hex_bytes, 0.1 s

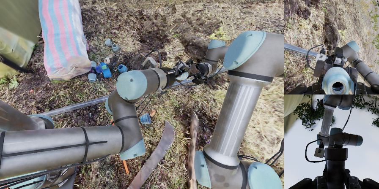R 202 544 357, -68 -56 -48, 40 27 -88, 34. L 162 511 329, 65 58 49, 53 -81 26, 52. Camera 872, 0 91 42, 100 0 0

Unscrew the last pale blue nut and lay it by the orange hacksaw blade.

8047FA800800800800FFF7FF7FB7E280280763FDEF
